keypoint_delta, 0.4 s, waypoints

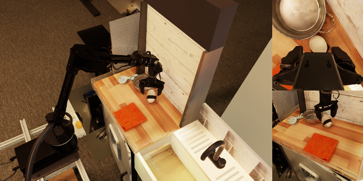R 60 697 633, 0 100 0, 99 0 -13, 55. Camera 748, 0 74 67, 100 0 0

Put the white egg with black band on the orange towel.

R504532497504500501495501500
